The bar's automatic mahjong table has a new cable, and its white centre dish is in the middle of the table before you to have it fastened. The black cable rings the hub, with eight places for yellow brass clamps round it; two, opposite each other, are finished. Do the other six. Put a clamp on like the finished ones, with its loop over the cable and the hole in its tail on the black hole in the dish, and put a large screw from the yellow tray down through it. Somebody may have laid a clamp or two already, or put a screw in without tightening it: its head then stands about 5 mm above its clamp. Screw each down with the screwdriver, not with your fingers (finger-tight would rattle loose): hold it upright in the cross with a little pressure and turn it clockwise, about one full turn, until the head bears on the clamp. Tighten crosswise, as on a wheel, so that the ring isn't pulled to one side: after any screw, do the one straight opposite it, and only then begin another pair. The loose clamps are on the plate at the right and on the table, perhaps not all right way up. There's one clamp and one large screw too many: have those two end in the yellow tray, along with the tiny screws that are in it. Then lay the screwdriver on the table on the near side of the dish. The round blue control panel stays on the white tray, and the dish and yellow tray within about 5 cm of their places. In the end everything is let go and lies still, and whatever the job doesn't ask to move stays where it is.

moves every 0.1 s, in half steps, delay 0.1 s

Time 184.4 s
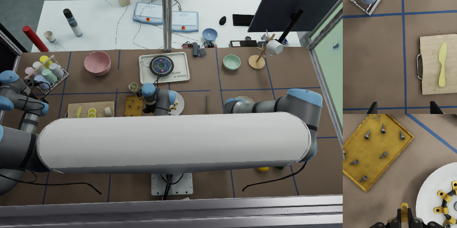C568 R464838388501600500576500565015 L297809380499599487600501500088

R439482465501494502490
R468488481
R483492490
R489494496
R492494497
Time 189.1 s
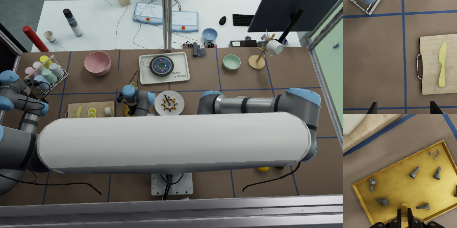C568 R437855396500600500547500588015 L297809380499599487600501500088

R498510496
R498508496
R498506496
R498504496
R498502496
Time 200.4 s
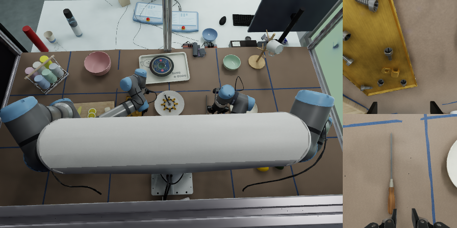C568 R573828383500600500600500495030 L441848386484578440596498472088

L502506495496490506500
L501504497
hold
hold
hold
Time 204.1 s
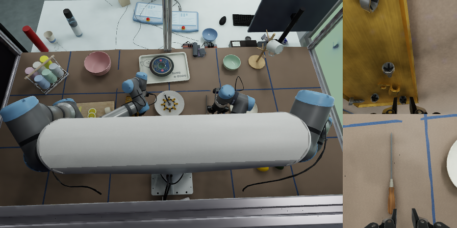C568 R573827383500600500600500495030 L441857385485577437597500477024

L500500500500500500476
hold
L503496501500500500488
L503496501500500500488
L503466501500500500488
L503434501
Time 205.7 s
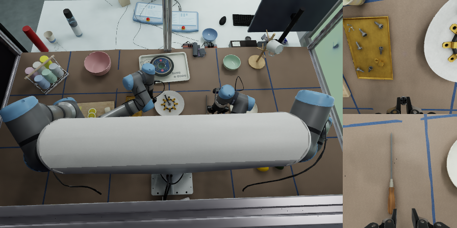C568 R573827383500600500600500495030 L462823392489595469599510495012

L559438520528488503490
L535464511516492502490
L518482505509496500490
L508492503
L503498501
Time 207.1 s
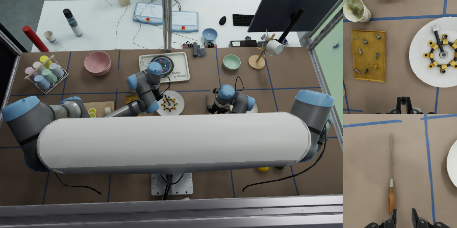C568 R573827383500600500600500495030 L470816395489598481599511502012

L530558535526490519490
L549574548538486523490
L567588558548482525490
L586596563559478525490
L604596564568474521490
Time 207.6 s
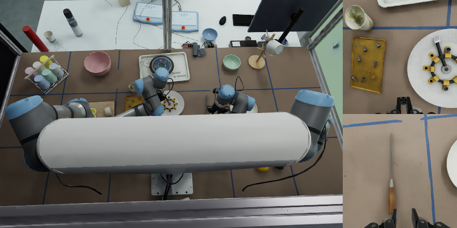C568 R573827383500600500600500495030 L476826401479598496597522511012

L620592561574474516490
L634582553578472510490
L644570544580474502490
L647554532578476494490
L644540520572478490490
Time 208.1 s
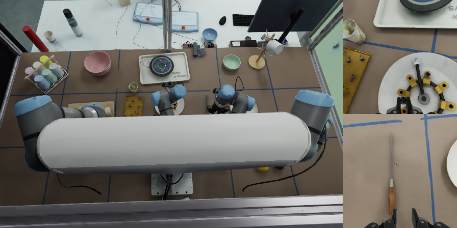C568 R573827383500600500600500495030 L494840410470591530593520532012

L633528510563482485490
L613516503553486486490
L586508497540490487490
L557502497526494491490
L534500498515496494490
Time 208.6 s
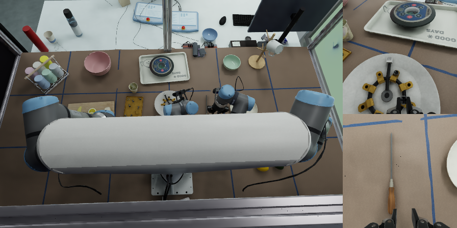C568 R573827383500600500600500495030 L511844411472580553590503543012

L520498500507498497490
L512498502
L507498501
L505496502
L504496500
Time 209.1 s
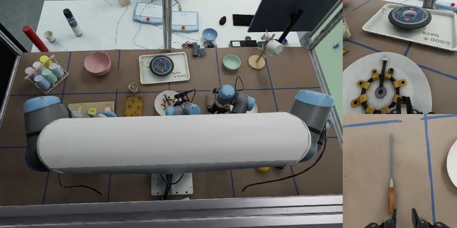C568 R573827383500600500600500495030 L513844410473579555590501544012

L503498501
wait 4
L498504501
L498508501
L498510501
L498512501
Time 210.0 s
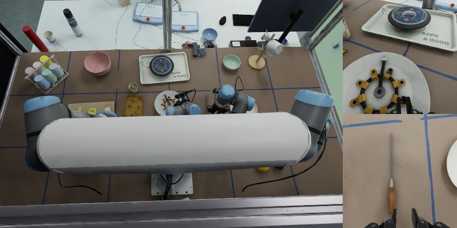C568 R573827383500600500600500495030 L513844411473579555590500544012

L497512499
L497512499
L499512498
L497512499
L497512499
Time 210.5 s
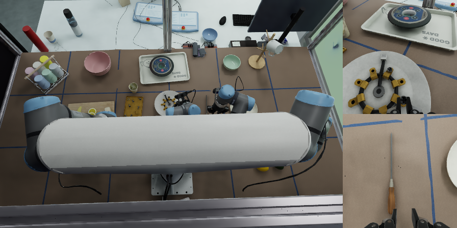C568 R573827383500600500600500495030 L513845411473579555590500544012

L497512499
L497512499
L498512501
L498512501
L498510501
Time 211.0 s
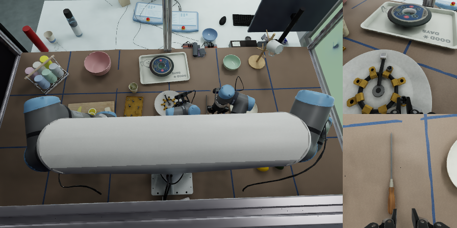C568 R573827383500600500600500495030 L513847411473579555590500544012

L498510501
L497510499
L497508499
L499506498
L497506499
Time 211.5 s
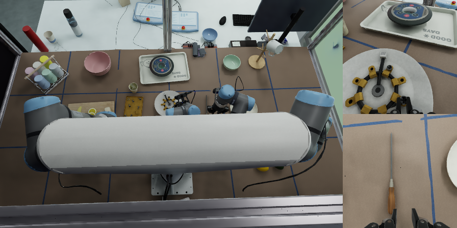C568 R573827383500600500600500495030 L513848411473579555590500544012

L497504499
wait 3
L500502500500500500514
L500502500500500500506
L500500500500500500506
L500500500500500500506
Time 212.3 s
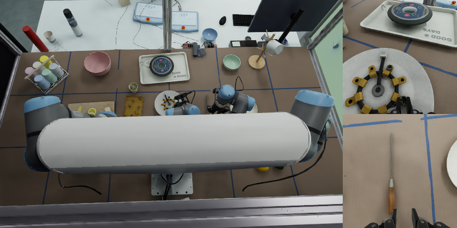C568 R573827383500600500600500495030 L513848411473579555590500544018

hold
hold
L498470501
L498440501
L482406504507486506500
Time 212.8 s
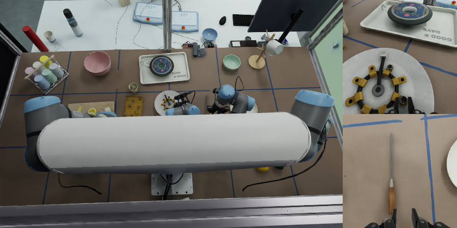C568 R573827383500600500600500495030 L513847410473579555590500544018

L465382509513472510500
L430366515519458514500
L408354520522450516500
L420386517519460514500
L441418515513472510500
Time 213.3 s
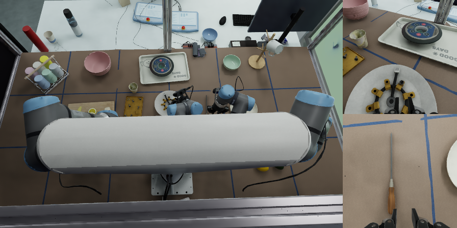C568 R573827383500600500600500495030 L504830412458573554581502559018

L466450508509484505500
L485472506505492502500
L495482504
L500488504
L502492504
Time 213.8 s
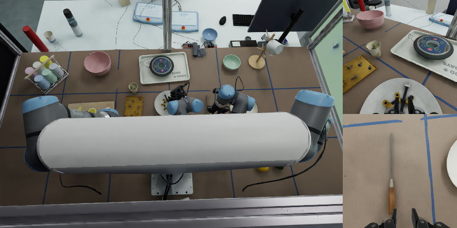C568 R573827383500600500600500495030 L499824413452570554576502564018

L503496503
hold
hold
hold
hold
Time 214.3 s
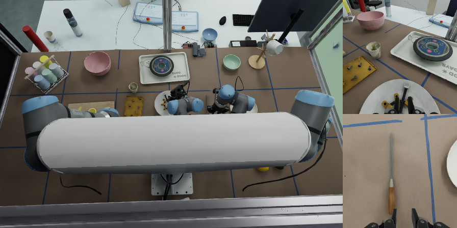C568 R573827383500600500600500495030 L500823413453570554576501565018

hold
hold
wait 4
L437540515502492504500
L291620545511470510500
L292618544511470510500
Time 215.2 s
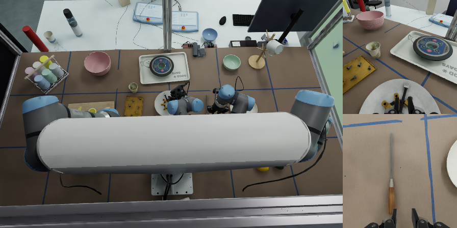C568 R573827383500600500600500495030 L496826414451569554575502566018

L321598539510474509500
L228628546516464513500
L280600537514472511500
L249604535515468513500
L312574525510476509500
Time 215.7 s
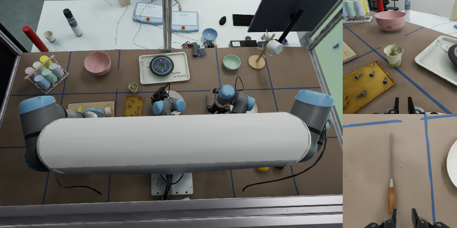C568 R573827383500600500600500495030 L461844420439562549563501578018

L372548516507484506500
L423526509505490502500
L461514506
L479506502
L490502502
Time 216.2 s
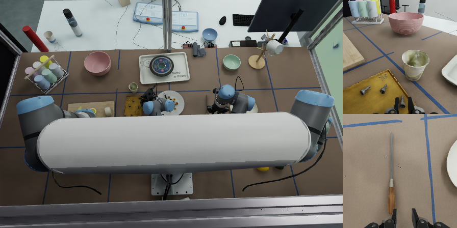C568 R573827383500600500600500495030 L446850422434559546558500582018

L494500502
hold
hold
L504498500
L504498498
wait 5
L501506502498500501506
L501510502498500501506
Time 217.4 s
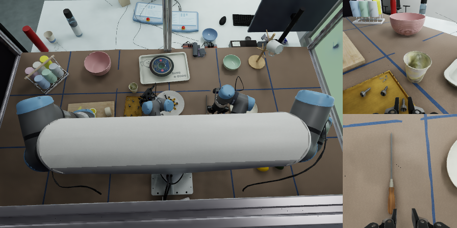C568 R573827383500600500600500495030 L445850422434559546557500582018

L499514503500500500506
L495516504500500500506
L495516504
L494516502
L494516502
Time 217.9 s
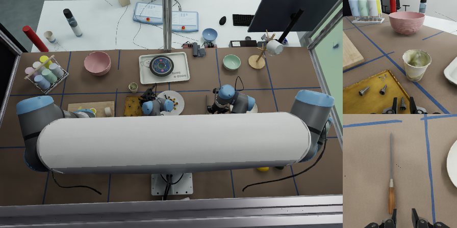C568 R573827383500600500600500495030 L445852423434559546557500582024

L494514502
L494514502
L494512502
L494512502
L494512502
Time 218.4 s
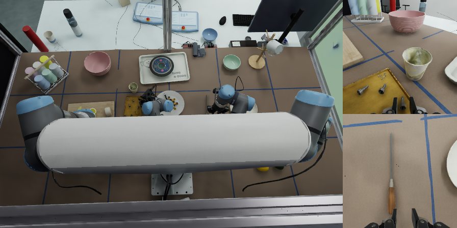C568 R573827383500600500600500495030 L444854423434559546557500582024

L494512502
L494510502
L494510502
L494510502
L494510502
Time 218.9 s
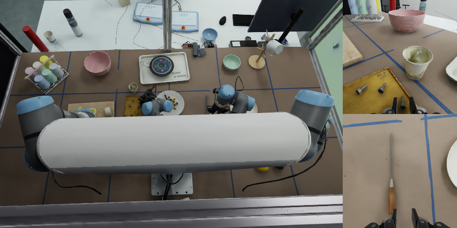C568 R573827383500600500600500495030 L444855424434559546557500582024

L494510502
L494510502
L496508502
L496506502
L496504502
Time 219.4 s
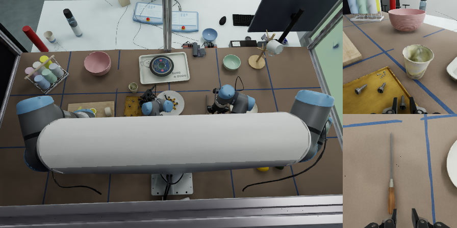C568 R573827383500600500600500495030 L444856424434559546557500582024

L498504501
hold
hold
hold
hold
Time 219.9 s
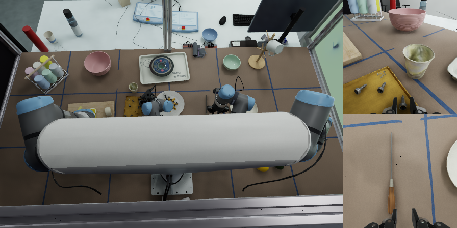C568 R573827383500600500600500495030 L444857424434559546557500582024

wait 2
L500498500500500500476
L500498500500500500476
L500498500500500500476
hold
L500498500500500500488
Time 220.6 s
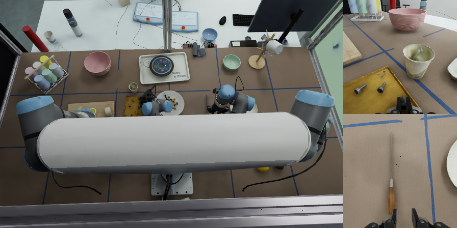C568 R573827383500600500600500495030 L444857424434559546557500582012

L500498500500500500488
L500468500500500500488
L500436500
L498438501
L494452501
L494472501
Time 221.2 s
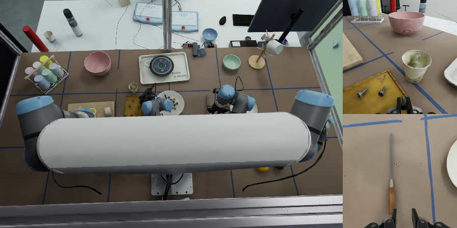C568 R573827383500600500600500495030 L444850424434559547557500582012

L496488500
L496496500
hold
L498506501
L500506500
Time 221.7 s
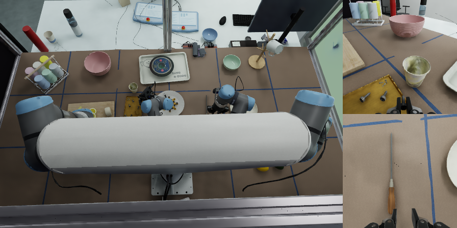C568 R573827383500600500600500495030 L443848424434559546557500582012

L500506500
L500506500
L502504499
hold
hold
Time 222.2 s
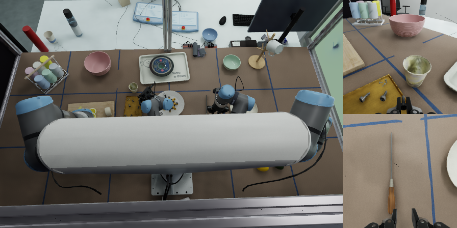C568 R573827383500600500600500495030 L443849424434559546557500582012

hold
L504498498
L504498498
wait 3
L507492501502494490490
L525478502506478463490
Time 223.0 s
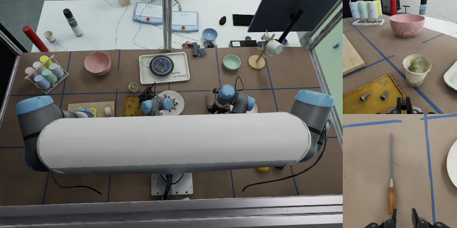C568 R573827383500600500600500495030 L444848424434559546557500582012

L553452501512458427490
L588418501515438393490
L613384494512428373490
L625364487507430370490
L611372484501444393490
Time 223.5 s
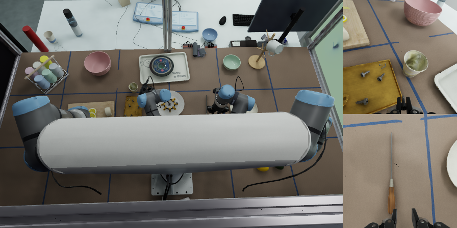C568 R573827383500600500600500495030 L457836423461585535522472593012

L579402485499462426490
L546436491498478455490
L522466495499488477490
L508484499500494489490
L500494500
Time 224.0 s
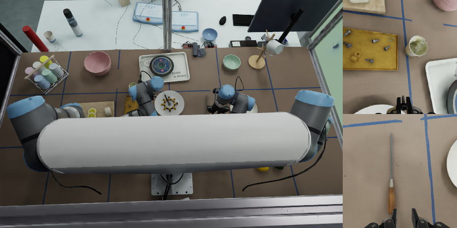C568 R573827383500600500600500495030 L466826421480593531503469595012

hold
L496500502
L496502502
L496502502
hold
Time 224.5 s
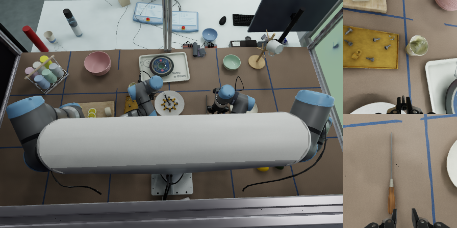C568 R573827383500600500600500495030 L465826421480593530502469595012

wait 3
L505506502499500498490
L517516504500496489490
L535530505499490477490
L555546507495484463490
L570558506494478450490
L581566506489476439490
L586566502485474435490
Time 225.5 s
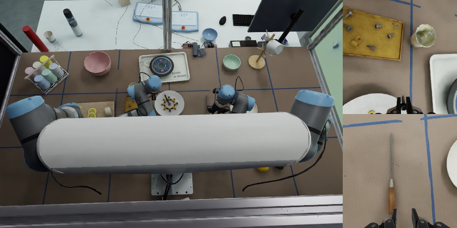C568 R573827383500600500600500495030 L472832423494596528490471595012

L585562496480474430490
L578554488477476432490
L566544482477478436490
L551534478477482442490
L536524478479486452490
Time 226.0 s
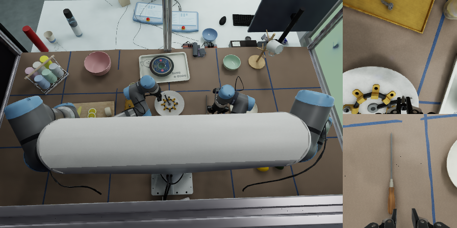C568 R573827383500600500600500495030 L485841421527595519470490595012

L524514481482490464490
L514508487488494477490
L508504492493496488490
L504502494495498493490
hold
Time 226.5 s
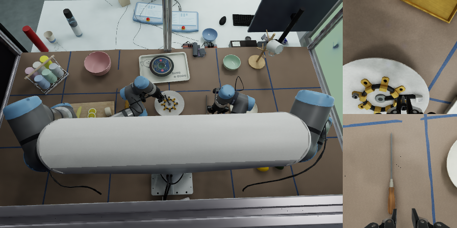C568 R573827383500600500600500495030 L487843419537592514466499594012

hold
hold
hold
hold
hold
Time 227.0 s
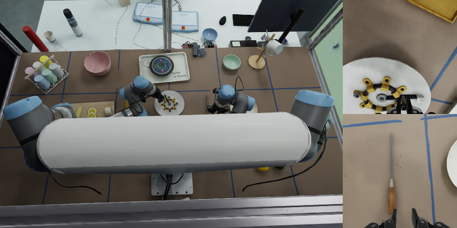C568 R573827383500600500600500495030 L487843419538592513466501594012

L501504502
L500506500
L500510500
L500510500
L502512499
L502512499
L504512498
L504510498
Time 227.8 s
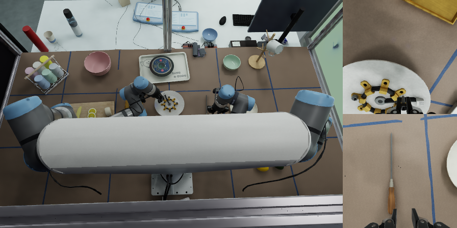C568 R573827383500600500600500495030 L486845419538592513465501594012

L506508498
L506508498
L506506498
L506508498
L506508498
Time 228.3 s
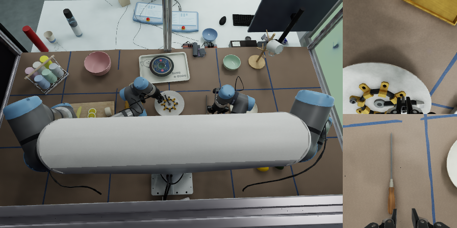C568 R573827383500600500600500495030 L486846419538592513465501594012

L506508498
L506508498
L506506498
L506506498
L505506496
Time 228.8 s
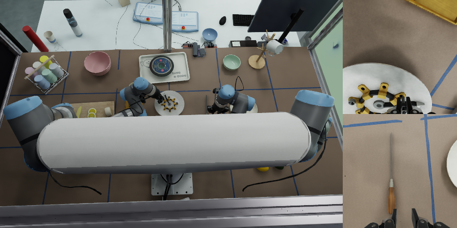C568 R573827383500600500600500495030 L487847420538591514466500594012

L505506496
L502506495
L502506495
L502506495
L502506495
L502506495
L502506495
L502498495
L502492495
L502492495
L502492495
L503494497
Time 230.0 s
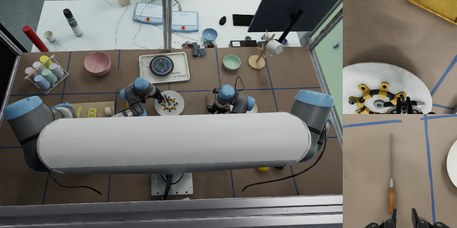C568 R573827383500600500600500495030 L487846419538592513465501594012

L501496497
hold
hold
hold
hold
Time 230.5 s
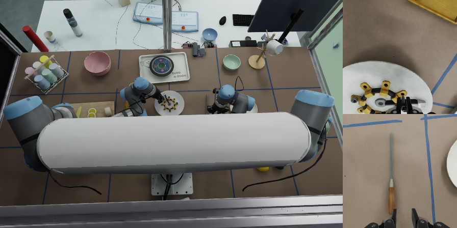C568 R573827383500600500600500495030 L487846419538591513466501594012

hold
L500504500
L500506500
L500506500
L500510500
L502510499
L502510499
L502508499
L503506501
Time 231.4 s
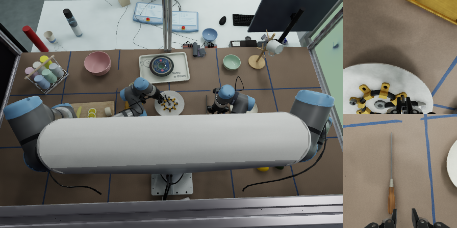C568 R573827383500600500600500495030 L487847419538592513466501594012

L503504501
hold
hold
hold
hold
L502500499500500500514
